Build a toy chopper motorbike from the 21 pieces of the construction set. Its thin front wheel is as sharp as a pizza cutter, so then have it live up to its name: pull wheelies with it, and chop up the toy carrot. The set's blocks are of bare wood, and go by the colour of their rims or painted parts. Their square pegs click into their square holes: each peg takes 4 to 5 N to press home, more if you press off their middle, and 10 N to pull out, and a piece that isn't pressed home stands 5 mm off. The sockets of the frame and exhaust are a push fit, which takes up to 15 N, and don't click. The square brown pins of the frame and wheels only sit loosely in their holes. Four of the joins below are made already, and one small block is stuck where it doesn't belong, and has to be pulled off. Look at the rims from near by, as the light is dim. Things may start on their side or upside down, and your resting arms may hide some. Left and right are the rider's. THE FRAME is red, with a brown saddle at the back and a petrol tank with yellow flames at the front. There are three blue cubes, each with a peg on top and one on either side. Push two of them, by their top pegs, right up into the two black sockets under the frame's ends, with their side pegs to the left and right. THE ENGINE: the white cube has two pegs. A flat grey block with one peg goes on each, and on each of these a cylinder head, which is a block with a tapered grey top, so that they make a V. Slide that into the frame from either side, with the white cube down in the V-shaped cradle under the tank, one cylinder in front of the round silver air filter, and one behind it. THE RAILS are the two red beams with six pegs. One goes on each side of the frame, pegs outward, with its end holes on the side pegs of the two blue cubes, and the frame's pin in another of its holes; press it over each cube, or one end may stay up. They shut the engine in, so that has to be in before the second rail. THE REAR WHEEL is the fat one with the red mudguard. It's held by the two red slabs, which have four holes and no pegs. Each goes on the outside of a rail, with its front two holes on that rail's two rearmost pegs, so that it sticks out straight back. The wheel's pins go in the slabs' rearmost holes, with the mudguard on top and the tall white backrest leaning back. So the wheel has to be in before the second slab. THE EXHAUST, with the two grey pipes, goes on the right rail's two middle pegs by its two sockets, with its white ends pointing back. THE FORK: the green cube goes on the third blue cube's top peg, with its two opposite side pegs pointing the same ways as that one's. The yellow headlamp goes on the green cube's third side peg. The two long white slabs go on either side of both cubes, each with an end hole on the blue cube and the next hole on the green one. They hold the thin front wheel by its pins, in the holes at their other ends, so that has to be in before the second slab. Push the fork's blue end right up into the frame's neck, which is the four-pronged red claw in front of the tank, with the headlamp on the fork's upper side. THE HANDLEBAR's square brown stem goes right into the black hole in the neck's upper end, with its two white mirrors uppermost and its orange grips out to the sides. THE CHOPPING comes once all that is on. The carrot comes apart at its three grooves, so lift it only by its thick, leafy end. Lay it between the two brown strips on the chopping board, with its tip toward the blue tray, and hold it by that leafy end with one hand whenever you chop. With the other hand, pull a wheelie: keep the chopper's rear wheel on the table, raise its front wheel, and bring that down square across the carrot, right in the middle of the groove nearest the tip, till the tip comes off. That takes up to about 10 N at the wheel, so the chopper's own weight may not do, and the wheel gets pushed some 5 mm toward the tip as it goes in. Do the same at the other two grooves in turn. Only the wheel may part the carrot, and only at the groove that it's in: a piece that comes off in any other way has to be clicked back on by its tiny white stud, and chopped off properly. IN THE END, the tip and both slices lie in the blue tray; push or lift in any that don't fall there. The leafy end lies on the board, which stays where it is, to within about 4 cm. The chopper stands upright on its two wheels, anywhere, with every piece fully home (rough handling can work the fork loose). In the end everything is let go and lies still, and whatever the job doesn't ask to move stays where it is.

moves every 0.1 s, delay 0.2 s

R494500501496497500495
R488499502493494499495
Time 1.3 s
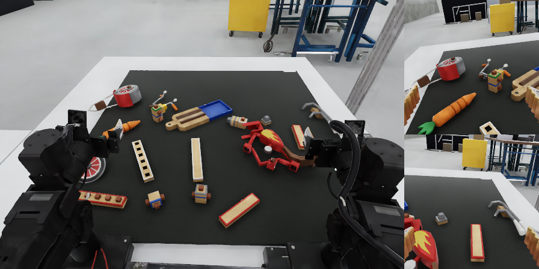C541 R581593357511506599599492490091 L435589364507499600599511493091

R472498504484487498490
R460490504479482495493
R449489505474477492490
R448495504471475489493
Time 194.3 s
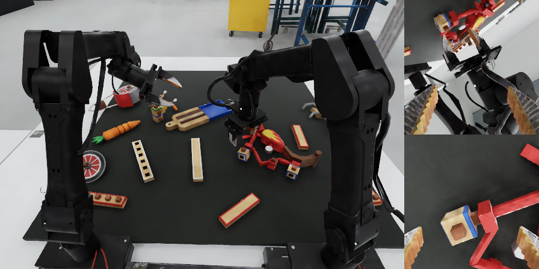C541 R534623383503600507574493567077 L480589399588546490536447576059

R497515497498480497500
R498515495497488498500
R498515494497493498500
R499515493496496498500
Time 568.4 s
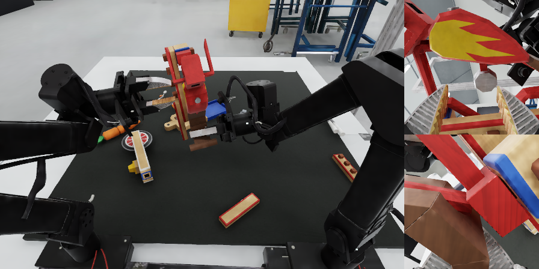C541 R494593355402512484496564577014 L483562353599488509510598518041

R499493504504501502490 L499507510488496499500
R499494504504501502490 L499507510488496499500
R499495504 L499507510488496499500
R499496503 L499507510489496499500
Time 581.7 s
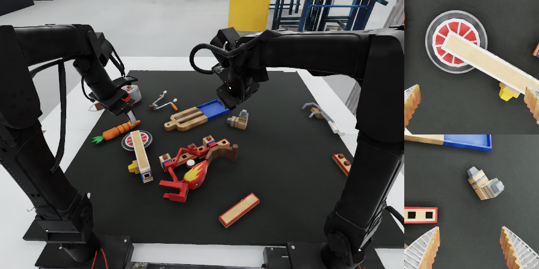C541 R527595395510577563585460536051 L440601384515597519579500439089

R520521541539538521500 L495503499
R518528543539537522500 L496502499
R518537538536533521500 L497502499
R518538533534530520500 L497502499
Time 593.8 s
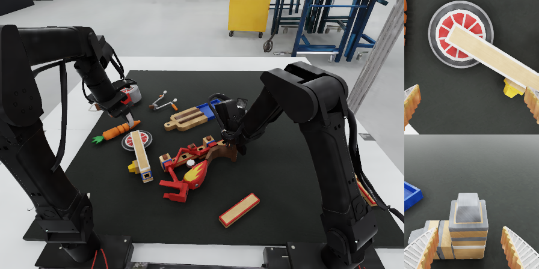C541 R539629418537536586592499461051 L438602384512598517580501440089

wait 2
R501499502
R501501503
R502503506500499500500
R503503509
R502503508
R501504511501498500500
R502505513
R502505513
R501506515501497501500
R499508516501496501500
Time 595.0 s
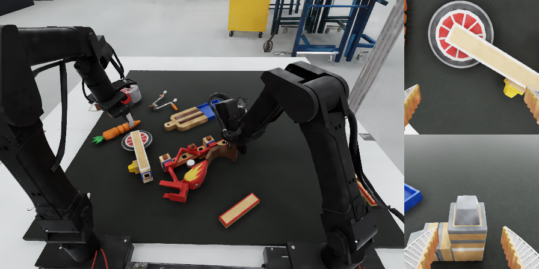C541 R540628419537536586592499460051 L438602384512598517580501440089

R498508515501496501500
R498508513501496501500
R497510512500497500500
R497510511
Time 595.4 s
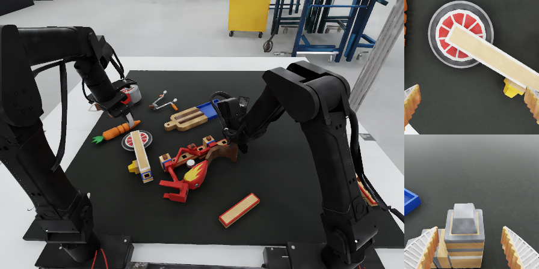C541 R541627420536535586592500461051 L438602384512598517580501440089

R498510511
R498511510
R498512510
R498512510
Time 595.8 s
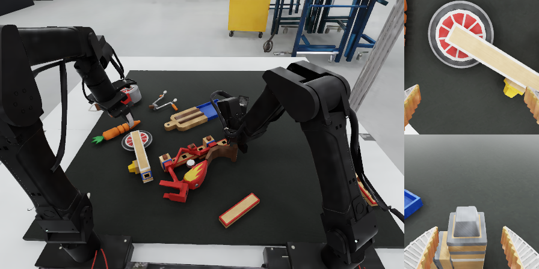C541 R541627420536535586592500462051 L438602384512598517580501440089

R498511510
R498511510
R498511510
R498512510
R498511510
R499510507
R499506507
R499506507
R499506506
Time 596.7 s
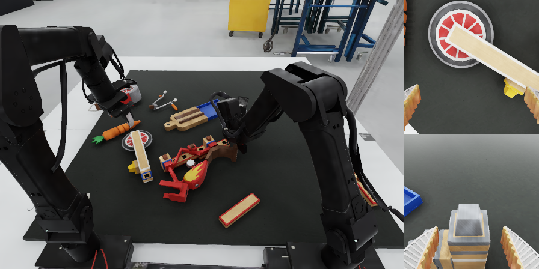C541 R540629421536536586593499462051 L438602384512598517580501440089

R499506506
R499506506
R499506506
R499506506
R499505506
R499503504
R498500503
R499499502
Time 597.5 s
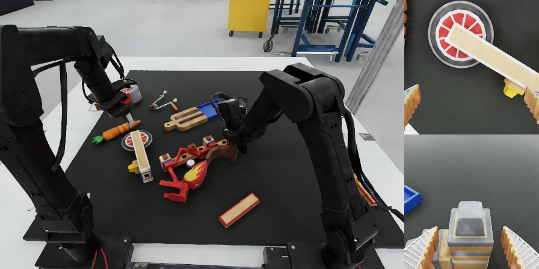C541 R541630422535536587593499463051 L438602384512598517580501440089

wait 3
R501501502
R502502502
R502502502
R501502501
hold
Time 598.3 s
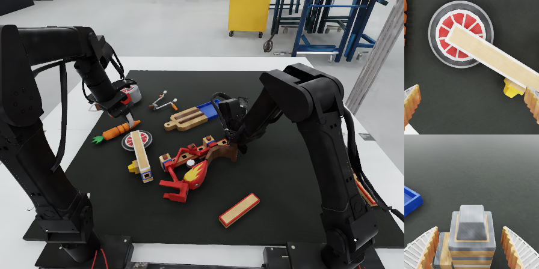C541 R541630423534536587593499463051 L438602384512598517580501440089

hold
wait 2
R499501500500500500460
R499500500500500500460
R499500500500500500468
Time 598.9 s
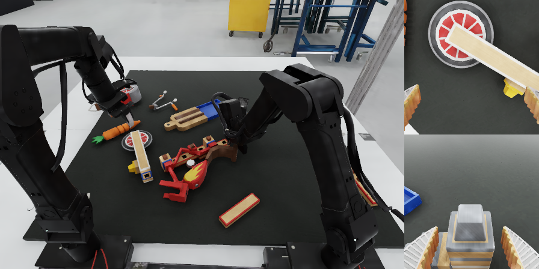C541 R541631423534536587593499463033 L438602384512598517580501440089

R500500500500500500471
R499500500500500500471
R499500500500500500471
R500497500
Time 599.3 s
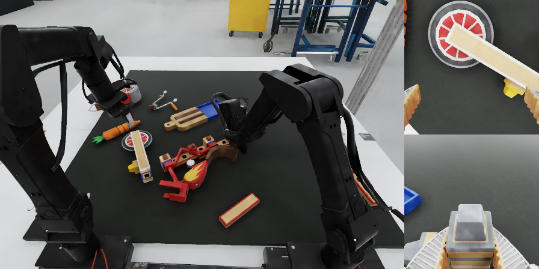C541 R541631423534536587593499463031 L438602384512598517580501440089

R500494500
R499484500
R499474500
R498458498499499499490
R497443496498497497490
R490436491495492492490
R484440486492488486490
R479455477486483478490
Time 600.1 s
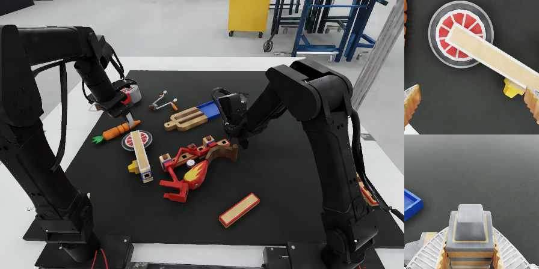C541 R541621423533537587594496466031 L438602384512598517580501440089

R474469471481479472490
R471476467479475469490
R471476467480474468490
R473476467481473468490
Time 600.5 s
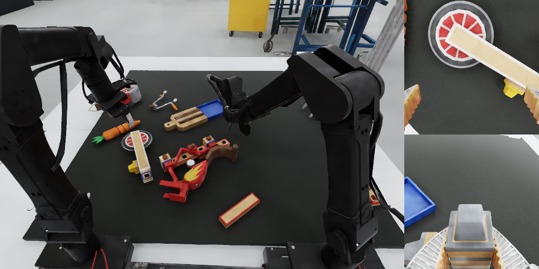C541 R534611417527543586595471485031 L438602384512598517580501440089

R474475467482472468490
R474477466482472468490
R475478465483471468490
R475481464484470468490
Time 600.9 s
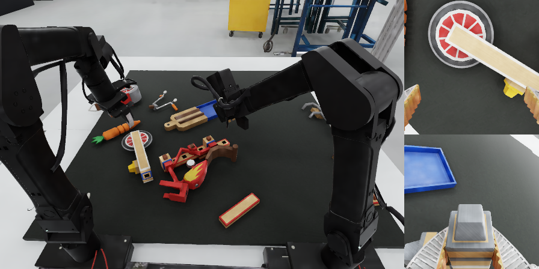C541 R527608411519551584584447513031 L438602384512598517580501440089

R477482463484470468490
R478483463485469469490
R478483463486469469490
R479484462486468470490
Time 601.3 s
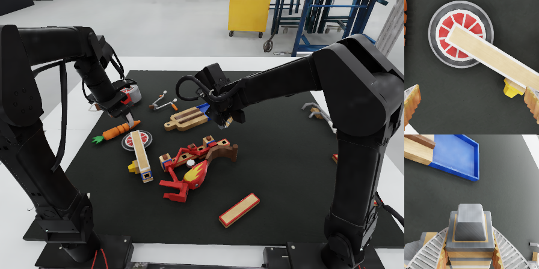C541 R517606402511561578552429548030 L438602384512598517580501440089

R479485462487468470490
R480487462487467471490
R481491462487467470490
R481495461487466470490
